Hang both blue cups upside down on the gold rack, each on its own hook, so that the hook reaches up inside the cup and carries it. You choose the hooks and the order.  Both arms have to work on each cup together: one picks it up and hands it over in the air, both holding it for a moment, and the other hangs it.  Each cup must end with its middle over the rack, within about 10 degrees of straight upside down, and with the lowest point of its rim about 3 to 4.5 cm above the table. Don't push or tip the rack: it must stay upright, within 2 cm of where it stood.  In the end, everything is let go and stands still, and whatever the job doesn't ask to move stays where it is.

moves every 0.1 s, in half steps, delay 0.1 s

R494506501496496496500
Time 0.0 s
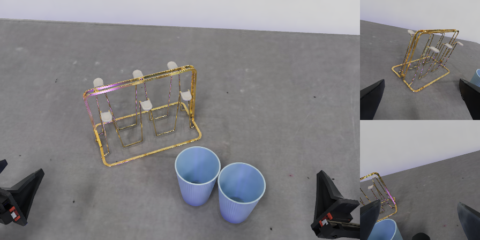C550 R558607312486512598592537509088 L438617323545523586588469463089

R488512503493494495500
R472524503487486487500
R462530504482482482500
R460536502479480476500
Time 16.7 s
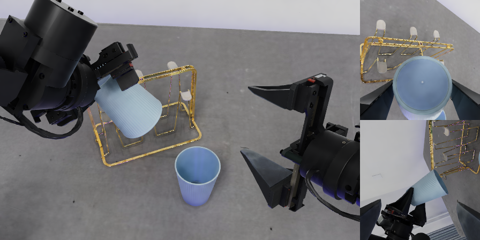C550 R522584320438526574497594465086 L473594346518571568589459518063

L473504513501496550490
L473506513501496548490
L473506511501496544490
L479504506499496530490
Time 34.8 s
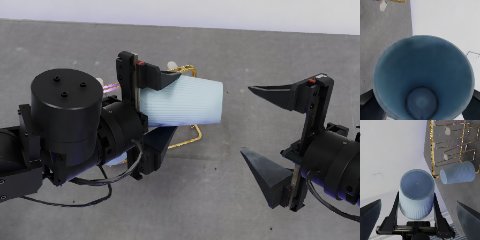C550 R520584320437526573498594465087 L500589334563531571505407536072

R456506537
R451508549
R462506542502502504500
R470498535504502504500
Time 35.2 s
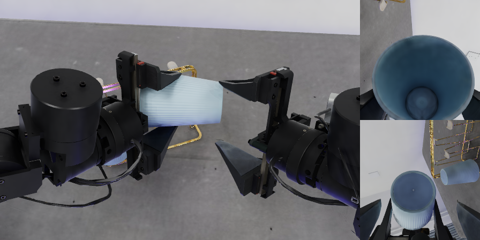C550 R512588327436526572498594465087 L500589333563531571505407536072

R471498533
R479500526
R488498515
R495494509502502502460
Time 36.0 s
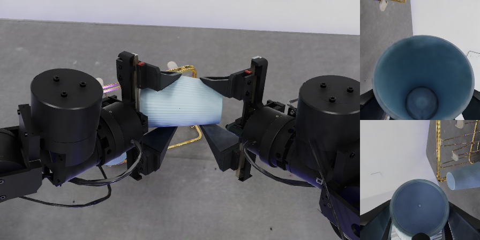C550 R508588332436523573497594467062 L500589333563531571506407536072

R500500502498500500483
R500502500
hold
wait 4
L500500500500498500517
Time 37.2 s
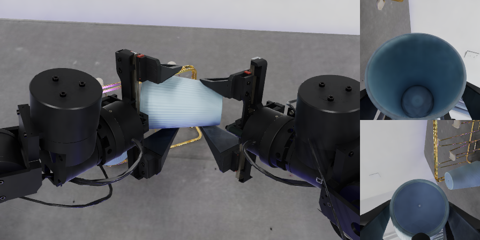C550 R508588332436525573497594465062 L500588333563530571505406535087

R500494502 L498506500
R500494500 L498506500
R498494500 L491502493
R498494500 L484500486
R500496500 L468494465
L455492453
L457494456
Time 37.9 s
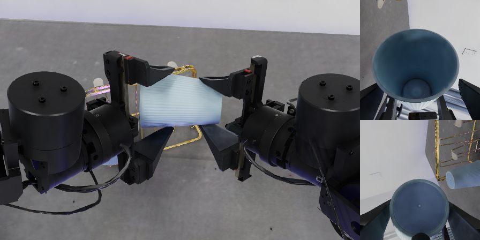C550 R508588332436524573497594466062 L496584327565528571503406534087

R499502510503500494490 L457502458496496504500
R498504522507496489490 L455504455497498506500
R499506528510492477490 L462504464497498506500
R497504526515486468490 L474506479497496506500
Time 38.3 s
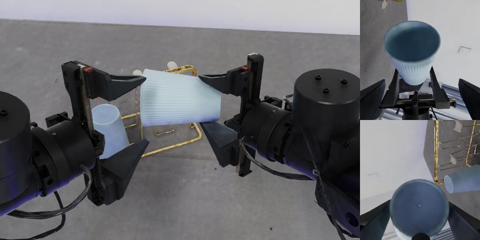C550 R508589336436527572504594467062 L488580319565527571503406534087

R496504523516482462490 L485514492497498506500
R496508523516482458490 L492512497
R496508521516482458490 L494512501
R496510523516482458490 L496512500
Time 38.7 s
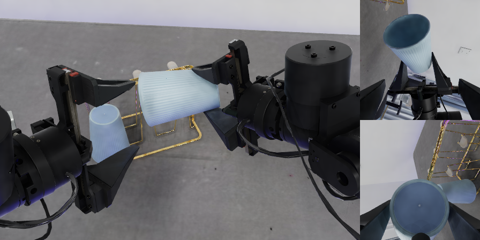C550 R507589340437536568529593478062 L487580318564528571503406534087

R496510523514482458490 L496512500
R498510522514482458490 L496512500
R500512522516482458490 L496512498
R501512524516484458490 L496512500
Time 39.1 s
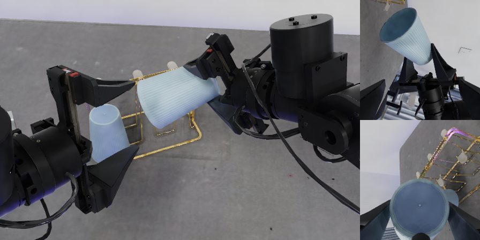C550 R506590345439546564553584490062 L487581318564529571504406534087

R501512526515484456490 L498510500
R501510524515484456490 L498508500
R501512524514484458490 L498508500
R499512524514484458490 L498508498
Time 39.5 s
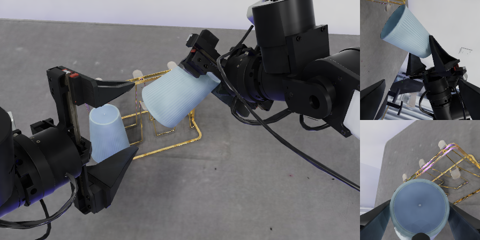C550 R506592350446555563573568503062 L487581318564529571504406535087

R499512524514482458490 L498508498
R501512524515482456490 L498508500
R501510526515484456490 L498508500
R501510526513484456490 L498508500
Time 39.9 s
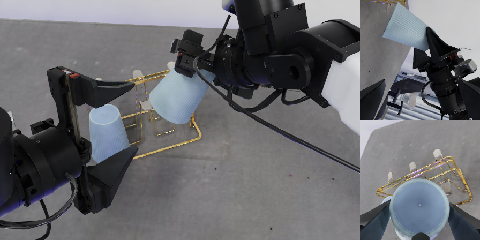C550 R505593355454563563587547516062 L487581318564529571504406535087

R501512526514484458490 L498508500
R501512524514482458490 L498508500
R501512524514484458490 L498508500
R501510524512484461490 L500506498
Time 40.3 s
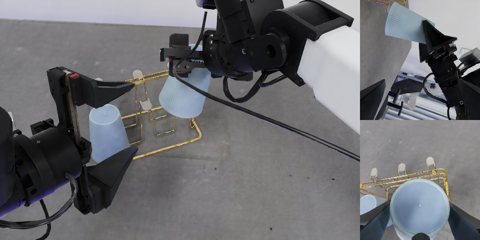C550 R505594359464568564593522529062 L487582318563530571504406535087

R502508516509490473490 L500504498
R501506512506492481490
R499504514506494483490
R498508516504494483490
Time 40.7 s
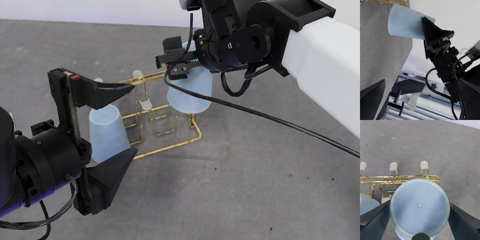C550 R505595362470569566593508535062 L487582318563530571505406535087

R498510516502496486490
R498508516503496490490
R499506512501498494490
R499504506
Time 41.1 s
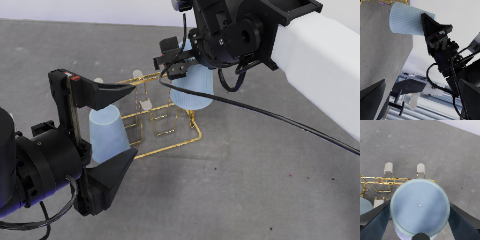C550 R504596364472570566593501538062 L487582318563530571505407535087

R500502504
R500504504
R500504504
R500504504
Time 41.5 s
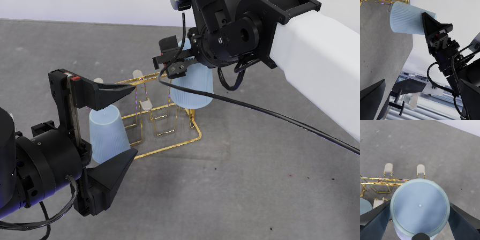C550 R504596365473570566593501538062 L487582318563530571505407535087

R500504504
R500504502
R500504502
R500504502
R500506502
R500504502
R500504502
R500504502
R500504502
R500504502
R500504502
R500504502
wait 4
R497504506
R493508511502498500490
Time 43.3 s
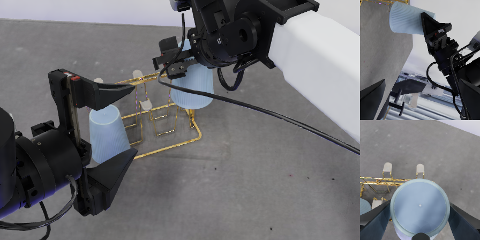C550 R504596365473571566593500538062 L487582318563530571505407535087

R492526515504496500490
R490542517506496499490
R490560517
R490566515
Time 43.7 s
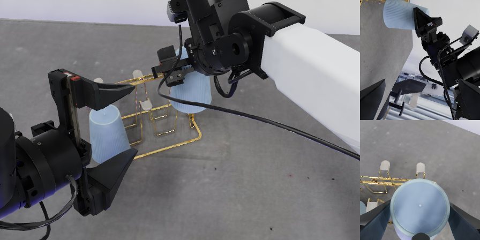C550 R503605368473570566592499539062 L487582318563530571505407535087

R491570513
R491570513
R493566511
R495562509
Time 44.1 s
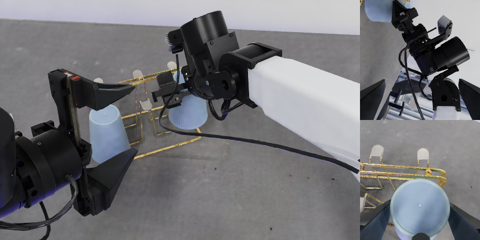C550 R502619369473570566592498539062 L487582318563530571505407535087

R495546507
R495532507
R494516505
R496510502
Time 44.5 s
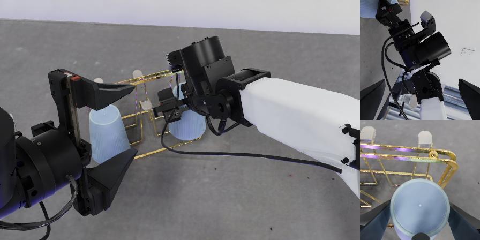C550 R502626370473569567592498539062 L487582318563530571505407535087

R496504500
R496502498
R498502498500498500515
R498502498500498500515
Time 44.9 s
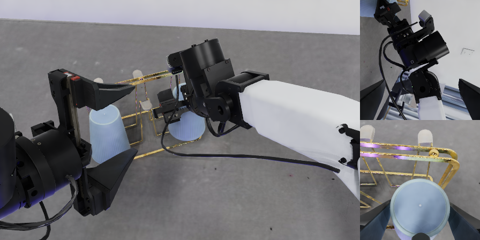C550 R502627370473569567592498539065 L487582318563530571505407535087

R498502498500498500511
hold
R498502498
R498502498
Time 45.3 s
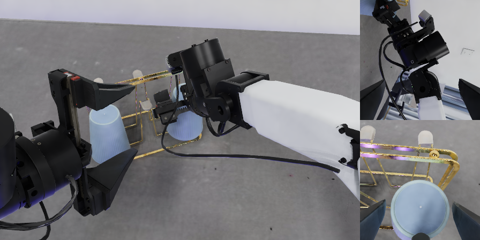C550 R502627370473569567592498539076 L487582318563530571505407535087

R498502498
R498502498
R498502498
R501496490
R504488483
R512462464
R519436448
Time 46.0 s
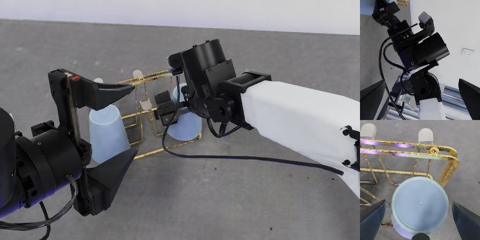C550 R503625367473569567592498540076 L487582318563530571505407535087

R519432448
R517442456
R515466468
R510474479
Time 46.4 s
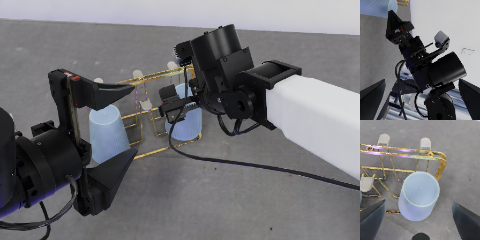C550 R506613360472569567591498541076 L487582318563530571505407535087

R505486489
R503492494
R502494498
R502494498
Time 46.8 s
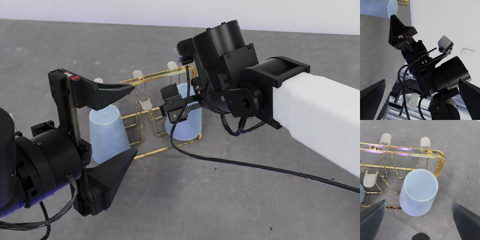C550 R506612358472569567591498541076 L487582318563530571505407535087

R502494498
R502494498
R502494498
R502494498
R502494498
R502496500
R502496500
R502496500
R502496500
R502496500
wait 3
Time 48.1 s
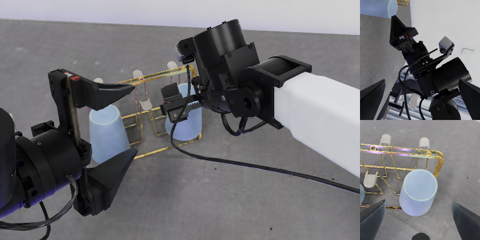C550 R506612358472569567592498540076 L487582318563530571505407535087

hold
hold
hold
hold
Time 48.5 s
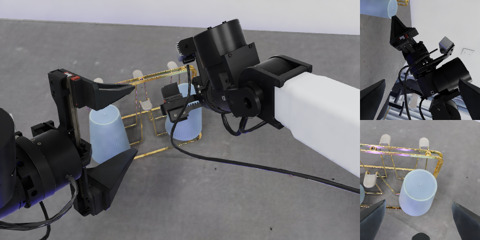C550 R506612358472569567592498540076 L487582318563530571505407535087

hold
hold
hold
hold
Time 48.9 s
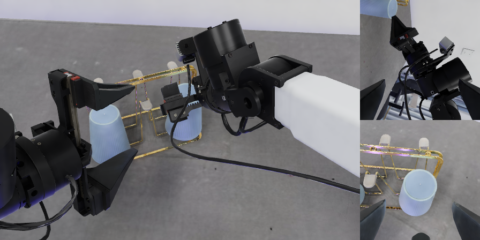C550 R506612358472569567592498540076 L487582318563530571505407535087

hold
hold
hold
hold
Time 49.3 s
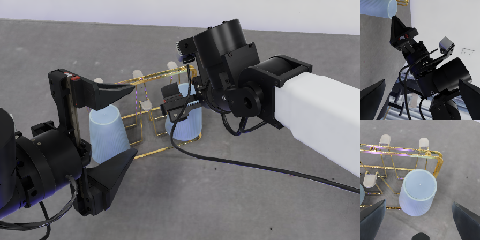C550 R506611358472569567592498540076 L487582318563530571505407535087

done
